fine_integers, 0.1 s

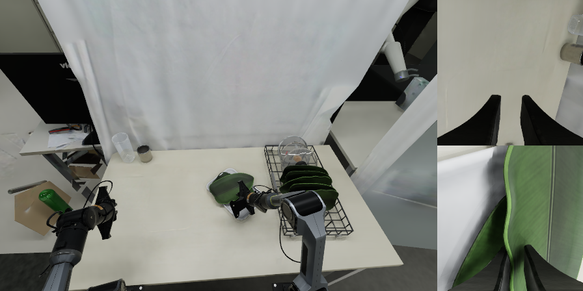R 409 -144 32, 56 29 -78, 69 36 63, 14. L 243 346 237, 57 11 -82, 80 14 58, 19. Camera -98 -7 913, 70 -3 -72, -2 -100 3
40874,-14369,3191,13903,22851,8152,1361,24264,34573,23710,17142,20525,6611,1878

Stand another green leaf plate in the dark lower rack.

40726,-14117,2668,13898,22943,8036,0,24267,34572,23722,17137,20522,6615,1889
